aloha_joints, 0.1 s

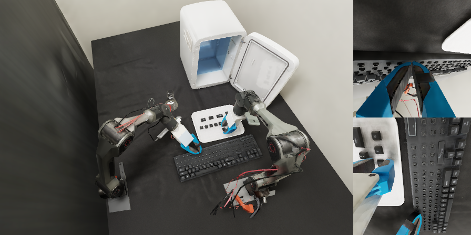R joints -5 94 -64 0 64 -130, 298 -232 25, -1 0 -100, -99 -17 1, 27. L joints 35 114 -70 -51 61 93, 173 -76 31, -39 -55 -73, 64 -74 22, 0. Camera -135 26 955, 48 0 -88, -2 -100 -2
[0.614, 1.984, -1.220, -0.893, 1.073, 1.615, 0.00, -0.081, 1.639, -1.112, 0.007, 1.109, -2.262, 0.20]

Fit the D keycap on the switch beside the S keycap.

[0.600, 2.022, -1.216, -0.873, 1.039, 1.606, 0.00, -0.081, 1.639, -1.112, 0.007, 1.108, -2.262, 0.20]
